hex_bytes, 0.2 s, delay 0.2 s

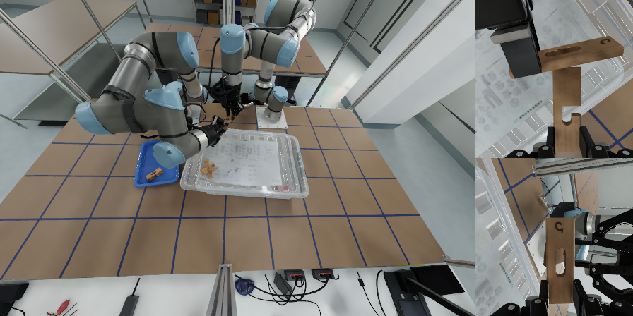R -32 455 418, 44 46 77, 22 -89 40, 28. L -3 470 508, 0 100 0, -76 0 65, 28. Camera 819, 5 87 50, 100 -6 0

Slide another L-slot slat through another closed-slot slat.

8007E0833800800800FFF800800800800800800FFE
